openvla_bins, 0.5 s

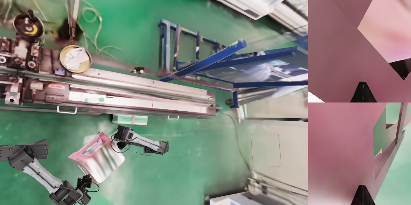R -322 412 1440, -56 63 54, 46 -31 83, 0. L -521 590 1269, 6 -21 98, -99 -16 2, 0. Camera 1100, 47 -15 -87

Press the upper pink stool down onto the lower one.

131 131 121 128 130 127 0 122 133 130 126 128 128 0
